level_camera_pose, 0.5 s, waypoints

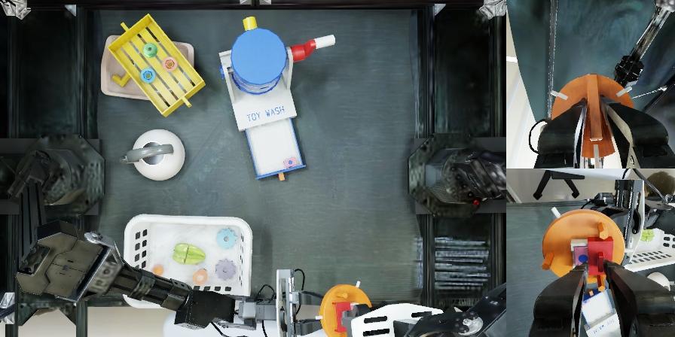R 164 552 -229, -33 90 -27, -94 -33 6, 14. L 156 614 -247, 95 -29 11, -3 26 97, 12. Camera 870, 1 100 1, 100 -1 0
R541638193467590473406467506014 L539654188595471511497526597012

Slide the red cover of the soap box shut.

R545640192467591473406467505013 L539653188595471511497526596000
